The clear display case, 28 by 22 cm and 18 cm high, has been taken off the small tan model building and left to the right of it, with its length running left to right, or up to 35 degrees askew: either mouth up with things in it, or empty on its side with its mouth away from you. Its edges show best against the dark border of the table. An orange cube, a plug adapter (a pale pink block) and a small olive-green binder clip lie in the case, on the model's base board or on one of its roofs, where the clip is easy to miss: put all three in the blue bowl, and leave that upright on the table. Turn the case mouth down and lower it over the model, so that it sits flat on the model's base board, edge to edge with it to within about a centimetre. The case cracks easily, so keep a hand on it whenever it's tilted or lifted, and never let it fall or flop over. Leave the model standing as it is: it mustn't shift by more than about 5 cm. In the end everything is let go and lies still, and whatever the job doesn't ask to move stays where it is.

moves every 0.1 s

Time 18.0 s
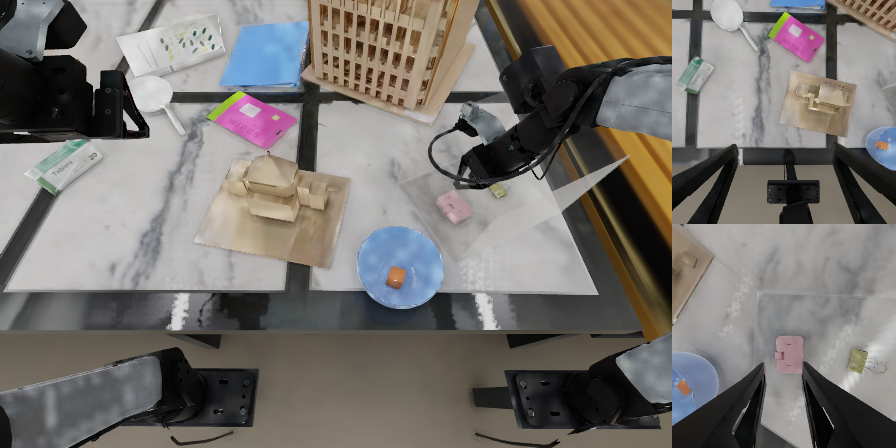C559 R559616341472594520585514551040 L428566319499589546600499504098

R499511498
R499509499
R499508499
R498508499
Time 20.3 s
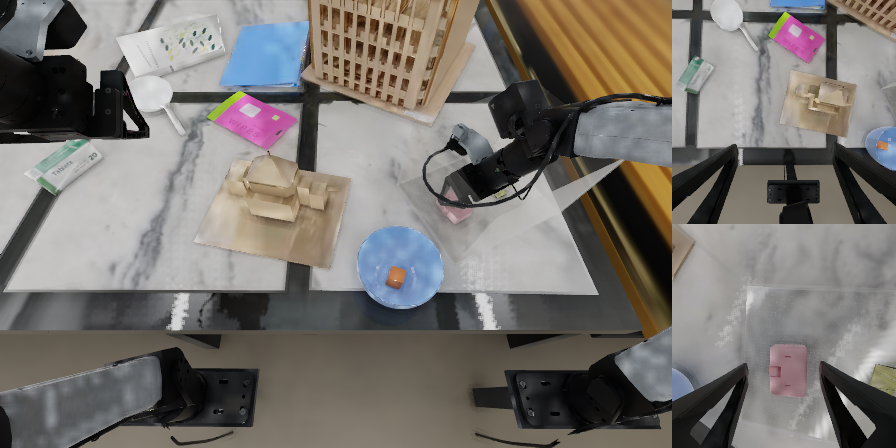C559 R558628341469592523584516552076 L428566319499589546600499504098

R502512498498504499500
R502510500499504499500
R502512499499504499500
R503512498498504498500
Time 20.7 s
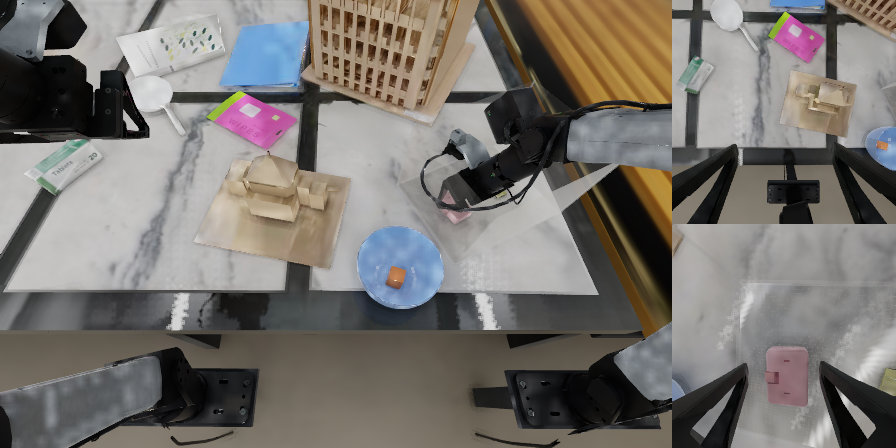C559 R558631342469592523584516551076 L428566319499589546600499504098

R503511498498504498500
R503511499499504498500
R503511499499504498500
R503508498499504498500
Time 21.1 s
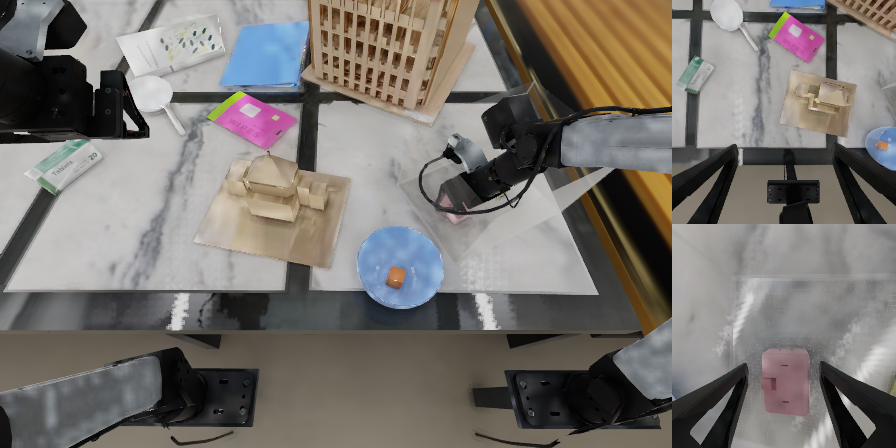C559 R558634342469592523585516550076 L428566319499589546600499504098

R502505498499504498500
R502502499499503498500
R503502499499503498500
R503502499499503498500
R502502499499503498500
R502501499
R502501499
R502501499
R503501499
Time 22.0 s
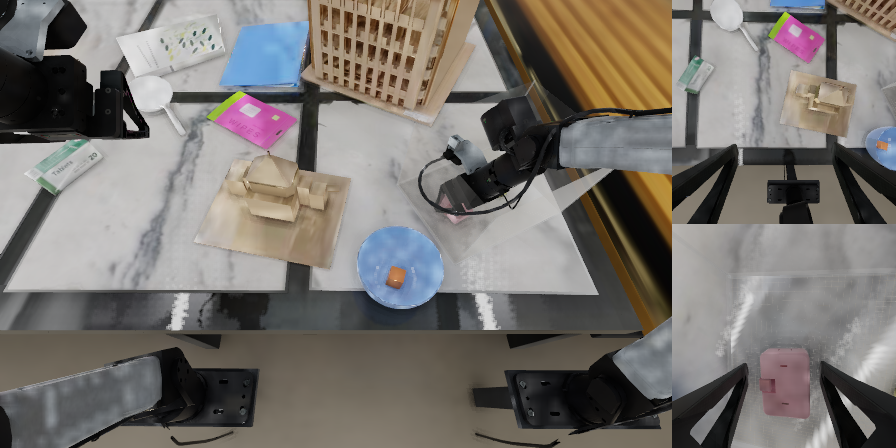C559 R559634342469592523586516549076 L428566319499589546600499504098

R503501499
R502501499
R502501499
R502501499
R502501499500501499494
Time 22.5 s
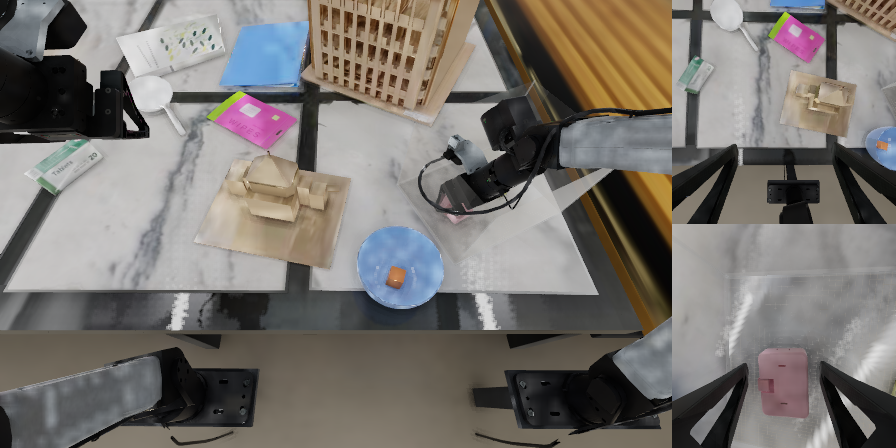C559 R559635342470593523586516548075 L428566319499589546600499504098

R502501499500501499494
R501501499500501499489
R501501499500501499489
R501501499500501499489
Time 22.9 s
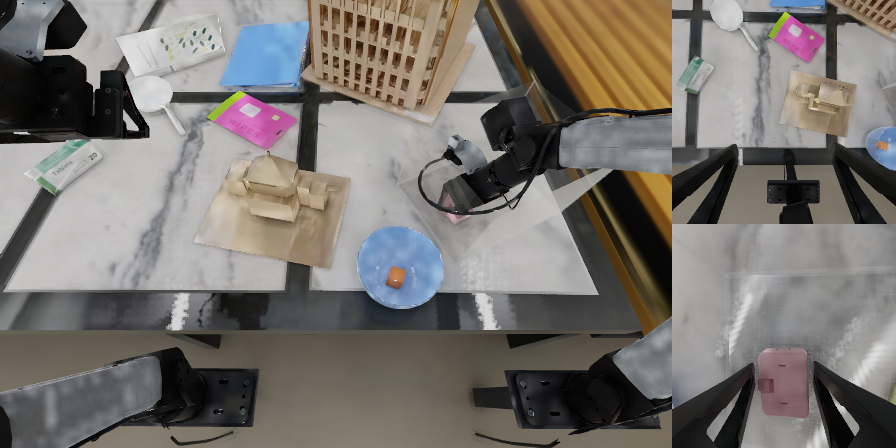C559 R559635342470593523586516548062 L428566319499589546600499504098

R501501499500501499489
R501501499500501499489
R501500500500501499489
R501500500500501500489
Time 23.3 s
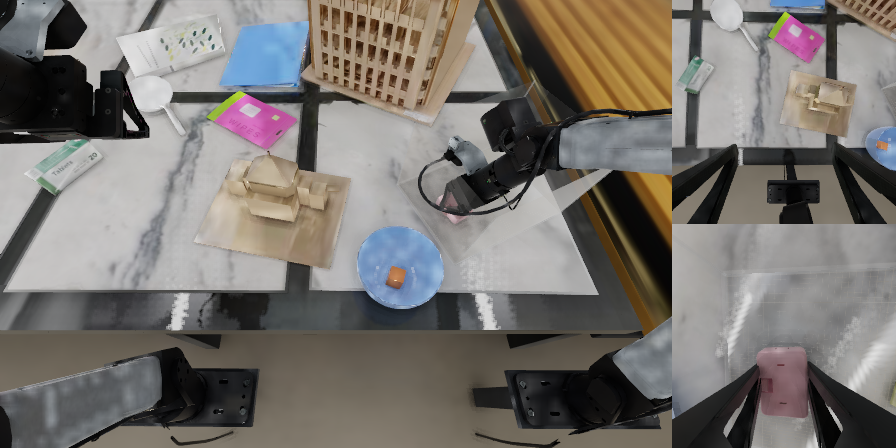C559 R559635342471593523587516547047 L428566319499589546600499504098

R501499500500501500489
R501499500500501500489
R500499500500500500489
R500499500500500500494
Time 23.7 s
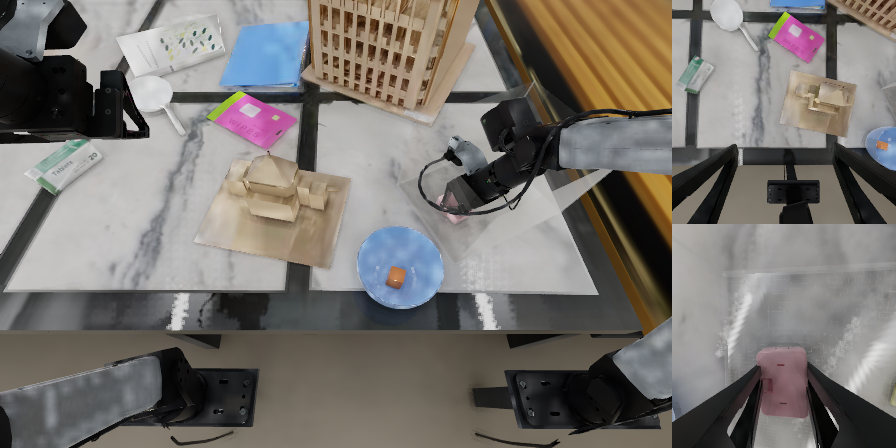C559 R559635342471593523587516547044 L428566319499589546600499504098

R500499500500500500494
R500475500500500499494
R500452500500500499504
R499428506503500500500
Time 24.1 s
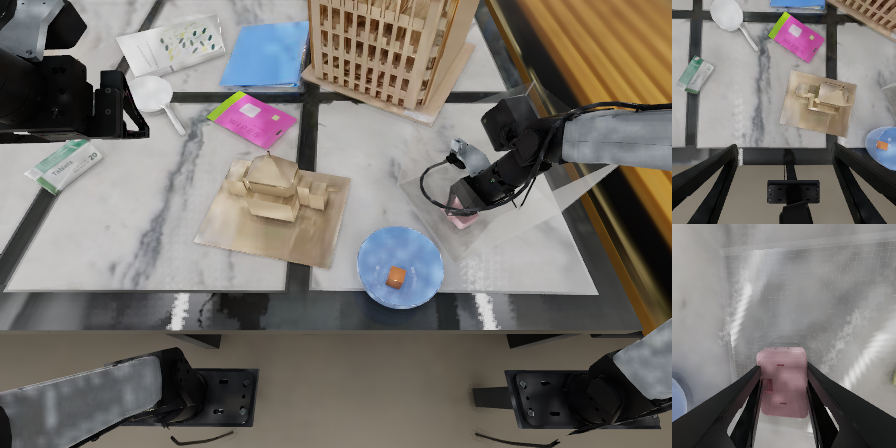C559 R561632337474595514587517545044 L428566319499589546600499504098

R495409517510500503500
R494427519512500504500
R496430514510500503500
R498430506505500502500
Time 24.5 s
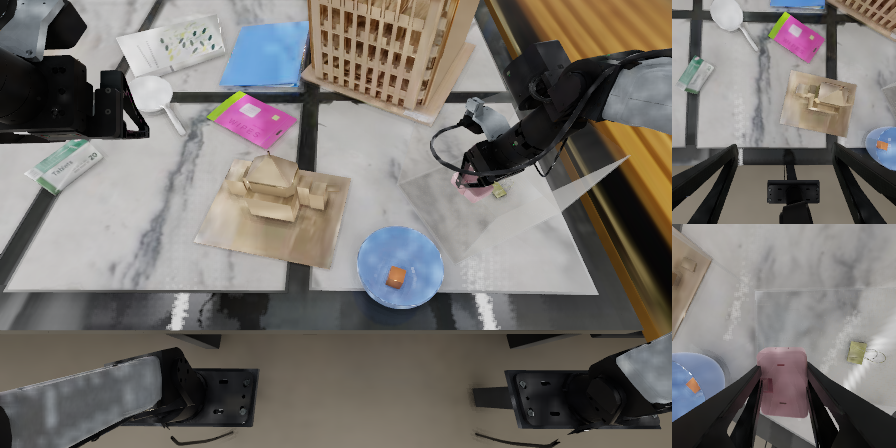C559 R560614340473594519587516546044 L428566319499589546600499504098

R497417507506500502500
R496411511509500503500
R487422495507500503500
R478436479505501502500
